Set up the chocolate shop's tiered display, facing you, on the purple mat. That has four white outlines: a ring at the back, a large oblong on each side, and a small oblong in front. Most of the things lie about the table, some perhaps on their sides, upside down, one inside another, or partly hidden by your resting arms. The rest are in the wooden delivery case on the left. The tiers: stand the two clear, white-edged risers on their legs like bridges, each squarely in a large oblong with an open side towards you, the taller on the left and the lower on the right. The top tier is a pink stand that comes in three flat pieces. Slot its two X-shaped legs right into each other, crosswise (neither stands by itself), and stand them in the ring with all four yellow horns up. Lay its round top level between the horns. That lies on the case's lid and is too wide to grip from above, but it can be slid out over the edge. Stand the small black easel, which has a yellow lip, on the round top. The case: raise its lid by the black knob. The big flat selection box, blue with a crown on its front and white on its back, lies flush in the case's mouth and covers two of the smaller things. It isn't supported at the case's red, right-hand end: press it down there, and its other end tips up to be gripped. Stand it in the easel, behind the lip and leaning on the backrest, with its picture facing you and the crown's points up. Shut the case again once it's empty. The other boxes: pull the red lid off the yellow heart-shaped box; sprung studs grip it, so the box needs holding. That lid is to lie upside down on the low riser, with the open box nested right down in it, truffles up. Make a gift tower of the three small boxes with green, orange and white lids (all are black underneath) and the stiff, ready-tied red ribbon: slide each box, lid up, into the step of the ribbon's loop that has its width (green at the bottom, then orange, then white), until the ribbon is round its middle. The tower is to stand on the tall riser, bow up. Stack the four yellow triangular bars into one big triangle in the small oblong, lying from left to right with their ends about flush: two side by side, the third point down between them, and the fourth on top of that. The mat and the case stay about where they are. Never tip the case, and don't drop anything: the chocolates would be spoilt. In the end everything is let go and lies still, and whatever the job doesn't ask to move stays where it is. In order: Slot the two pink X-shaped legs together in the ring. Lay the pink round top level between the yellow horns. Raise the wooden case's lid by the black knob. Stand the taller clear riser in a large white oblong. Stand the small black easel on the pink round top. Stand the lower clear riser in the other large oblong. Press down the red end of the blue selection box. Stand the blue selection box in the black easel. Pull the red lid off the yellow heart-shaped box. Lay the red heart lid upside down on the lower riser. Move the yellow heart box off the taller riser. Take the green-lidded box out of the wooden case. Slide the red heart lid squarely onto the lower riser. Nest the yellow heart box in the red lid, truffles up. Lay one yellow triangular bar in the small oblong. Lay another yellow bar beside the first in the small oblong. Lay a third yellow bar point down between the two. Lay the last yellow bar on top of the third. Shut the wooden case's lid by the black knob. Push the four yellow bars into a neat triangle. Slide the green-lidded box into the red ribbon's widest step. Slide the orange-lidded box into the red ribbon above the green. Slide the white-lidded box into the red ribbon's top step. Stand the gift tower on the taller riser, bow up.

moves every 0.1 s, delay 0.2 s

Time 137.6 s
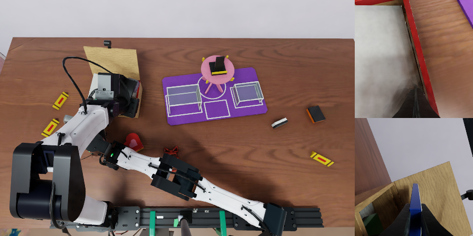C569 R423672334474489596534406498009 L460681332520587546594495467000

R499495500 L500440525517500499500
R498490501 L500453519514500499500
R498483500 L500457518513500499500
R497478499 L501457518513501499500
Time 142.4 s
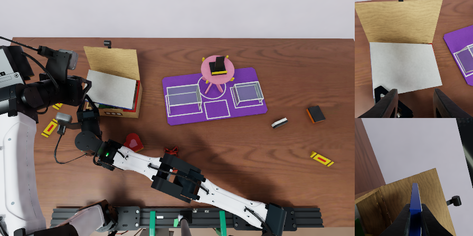C569 R424665332474493596529404501009 L437628324527572564596487473032

R531440498496498518492 L496471500509504494500
R533448495494497517492 L496475500509504492500
R538456493492497515492 L494474499509503490500
R528462495494497514492 L498476500508503492500
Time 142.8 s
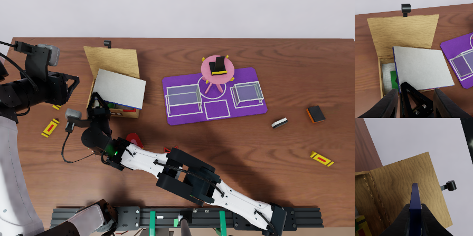C569 R434658331474499596535407508009 L433620323531567568595485472032

R528459496493497515492 L502479501510503491500
R531461495491496514492 L503483502511502489500
R537457495490496516492 L502486500512501486500
R538448496490496519492 L505493498509501483500
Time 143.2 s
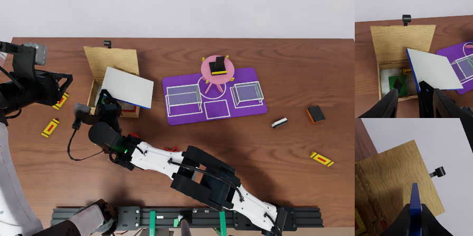C569 R443651330472505596542411517009 L430615322534559573594481471032

R537445497490497521492 L506496499508501481500
R536447496489496521492 L506497499508501481500
R525461495492497517492 L506497498505502484500
R524465494492496516492 L506497497505502484500
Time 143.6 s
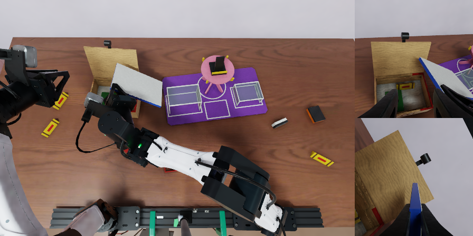C569 R454641331469514594551419529009 L430613323538545581592475470032

R527468493490496515492 L504496499507501484500
R533464493488496515492 L504497497507501482500
R538455495487496520492 L505499496503501484500
R539453494486495523492 L505500496499502487500
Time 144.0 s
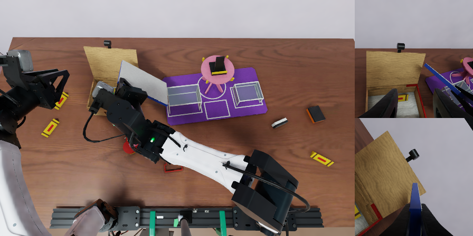C569 R461633331465522591557428539009 L430613323541533585590469468032

R529464492489496520492 L503499498499502491500
R526476491487495520492 L502498499500502494500
R527488489484494519492 L501499499500502496500
R531493490481493520492 L501499499500502497500
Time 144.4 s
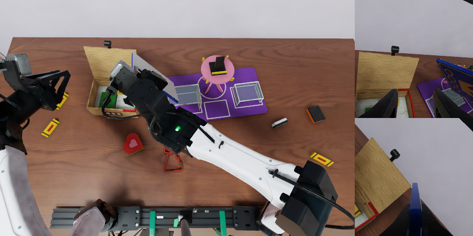C569 R473621332460527588568444548009 L431613323544528586587461468032

R533489490481493522492
R521487488487494518492
R516489486487494517492
R515494486487494515492
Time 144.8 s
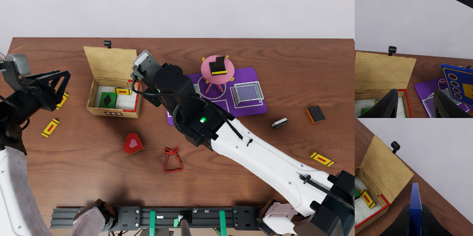C569 R483620332453536581573465559009 L431612322545526585585459467032

R518496487487494515492 L498501501
R514494489491496512492 L498501501
R512493487492496511492 L498501502
R510494486493496509492 L499501502
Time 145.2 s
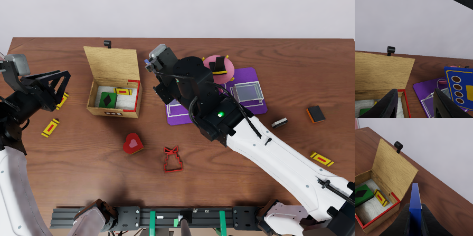C569 R488619332446539574575482564009 L431612322546526585585459467032

R512495487493497509492
R513494488493497509492
R512494488493497508492
R512495488493497508492
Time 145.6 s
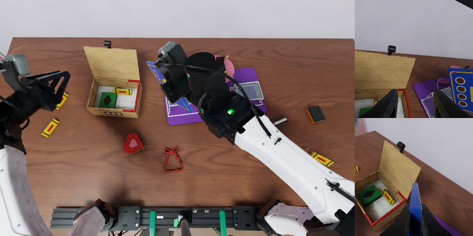C569 R491618331441540570574492567009 L431613322546526585585458467032

R510494488495497507492
R507494488497498506492
R505495488498498504492
R504496489498499503492
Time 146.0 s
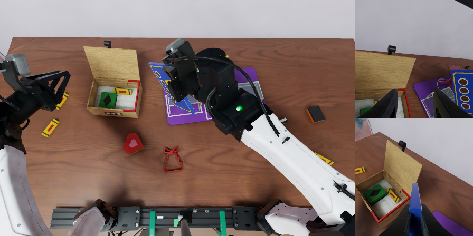C569 R493618331438541567573499568009 L431613322546526585585458467032

R505496490499499503492
R505495491500500503492
R504495493
R502496496
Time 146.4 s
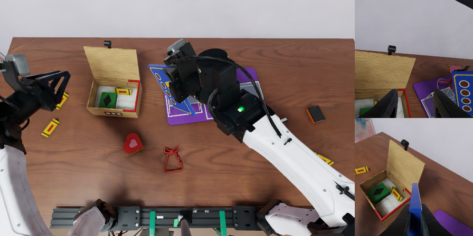C569 R494618330437541566573501569009 L431613322546526585585458467032

hold
hold
hold
hold
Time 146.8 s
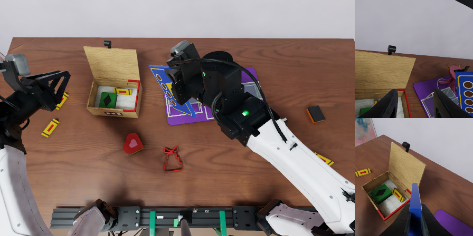C569 R494617328436540566573503569009 L431613322546526585585458467032

hold
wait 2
R500501493502493496492 L511504494503505504500
R499502486504487492492 L522508489506511508500
R500503481506482488492 L532513483509515512500
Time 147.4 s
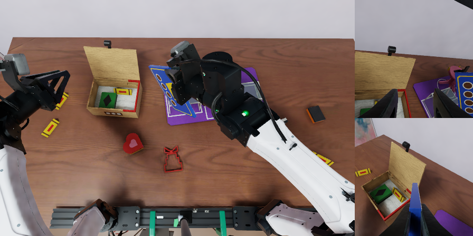C569 R494617328436540566572503569009 L431612322546526585585459467032

R499502478507479486492 L541518478510519513500
R498502478509478486492 L543519477511520514500
R497498478510477487492 L543519477511521514500
R496493479512476488492 L542520476511521514500
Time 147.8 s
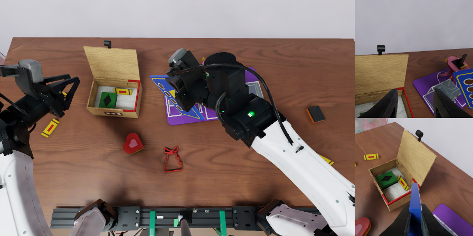C569 R495620323431547556561495579009 L438615319553526581584472454032

R496489479512476488492 L542521476512520514500
R496485481514476489492 L541520476512520514500
R495484482514475490492 L541520476512520514500
R496486481514475490492 L539520477512520514500
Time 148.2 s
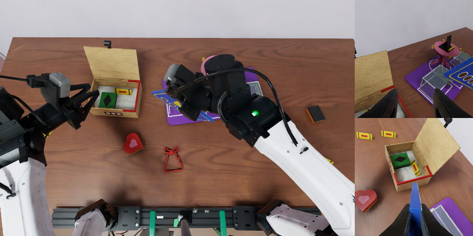C569 R496624315428556542541484590009 L450620314564526573577490436032

R495488482513475490492 L539522476512520514500
R495491482513475490492 L538522476511520514500
R494493483512475490492 L537523476511519514500
R493495490510481493492 L525519483508513510500
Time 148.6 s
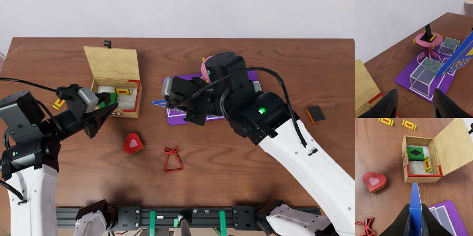C569 R497623308427562530517474595009 L461624308573529562562509422032

R492497492509483493492 L521519484507511509500
R492500490507483493492 L521520484505510509500
R491500489506483493492 L522520483505510508500
R491499494505487495492 L515518487503507506500
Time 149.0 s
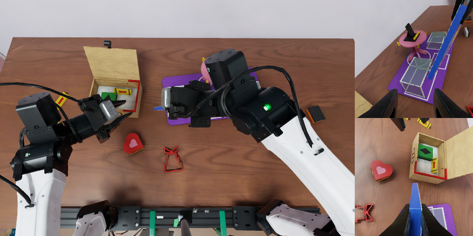C569 R498623303429566523498466594009 L470626304579531553548524415032

R491498495505488496492 L512517489501506505500
R492498495504489496492 L511516489501505505500
R493499495504490496492 L512516489501505505500
R493499495504490497492 L511517489500505504500
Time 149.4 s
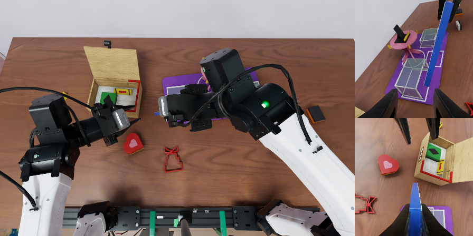C569 R497623300431570517486463592009 L475628302581534549539532414032

R493500496503491497492 L510516489500505504500
R493500496503491497492 L509516489500505503500
R493500496502492497492 L509516489500505503500
R493500497502493497492 L508515489499504503500
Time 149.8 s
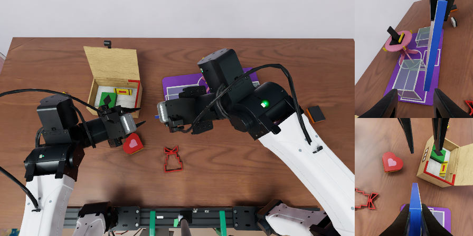C569 R497623299432572515479462590009 L478630300581536546533537413032

R493499499502494498492 L506514491499502502500
R493499501501495499492 L503513492
R494500501501496499492 L502512492497501500500
R494500501500497499492 L502511493
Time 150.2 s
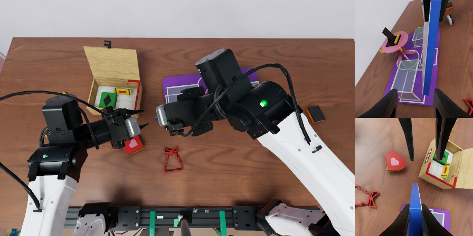C569 R497623297433573513474461588009 L479631299582537544529539413032

R494500501500497499492 L502511493
R495500500 L502509494
R497500499 L502505496
L501502497
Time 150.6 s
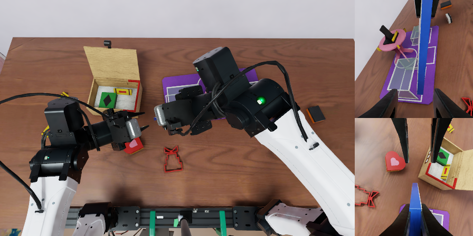C569 R496623298433574512473461588009 L480633298582538543529538412032

L501501498
hold
hold
hold
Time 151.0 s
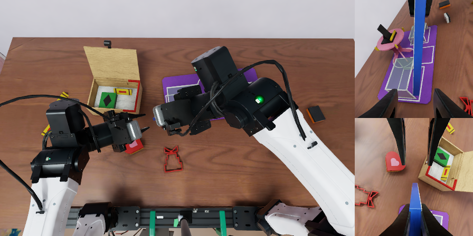C569 R496623298433574511471461587009 L480634298582538543529538412032

L505507504501500500500
L510514508
L508513507
L502509505497497500500
L503507508497497500500
L507507511498497500500
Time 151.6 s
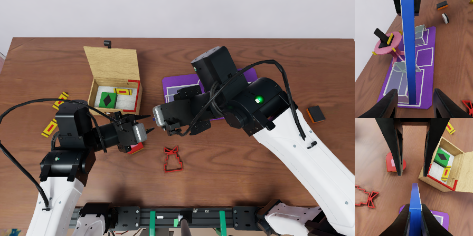C569 R496623298433574511471461587009 L483636298583537542526541412032

L511509512497497500500
L511511512496496500500
L505509510495495500500
L504509510495495500500
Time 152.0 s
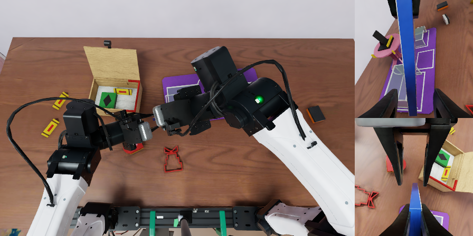C569 R496623298433574511471461587009 L487637300584536541525542413032

L504507511497496500500
L505508511497496500500
L503507509497496500500
L503506508497496500500
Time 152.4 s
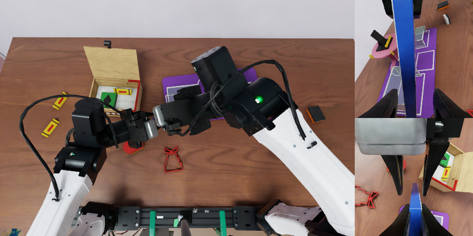C569 R496623298433574511471461587009 L489639301583537542526541413032

L503506509497496500500
L504507510497497500500
L504507509497497501500
L502505508498497501500
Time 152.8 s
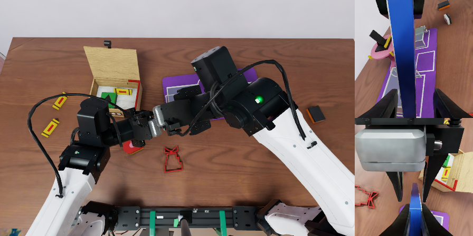C569 R496623298433574511471461587009 L491640303583537542526541412032

L499502507499496500500
L498501507499496500500
L498502506498497500500
L498502505498497500500
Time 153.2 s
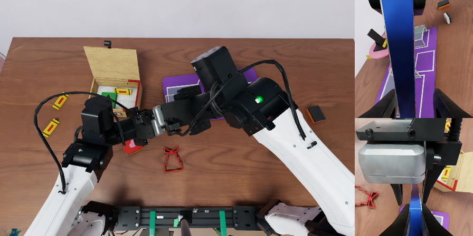C569 R496623298433574511471461587009 L492641303583538542526540412032

L499501505
L499500504
L499499502
L500499501
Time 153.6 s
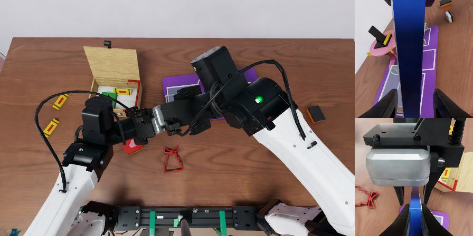C569 R496623298433574511471461587009 L492642304582538543528539412032

hold
hold
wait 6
L500499500501500500467
L500499500501500500468
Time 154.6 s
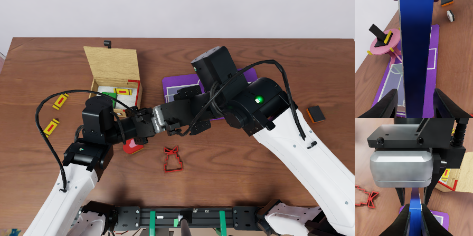C569 R496623298433574511471461587009 L492642305582539543528538412032

L500499500500500500490
L500499500500500500492
L500499500501500500492
L500499500501500500492
